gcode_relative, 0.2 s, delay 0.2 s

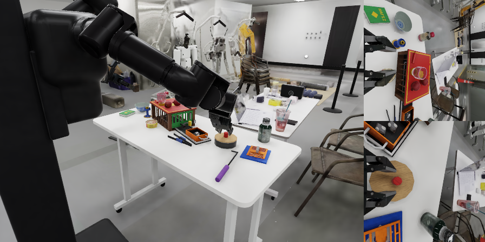R 567 -294 82, 62 16 -77, 25 -97 1, 43. L 396 286 251, 81 -16 -57, -19 -98 0, 41. Camera -326 -869 542, 66 66 -36, 70 -71 0

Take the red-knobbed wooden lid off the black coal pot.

T1 G91 G1 X3.9 Y0.9 Z-4.7 A0.0 B0.0 C0.0 S38.9
T2 G91 G1 X0.0 Y0.0 Z0.0 A0.0 B0.0 C0.0 S41.8
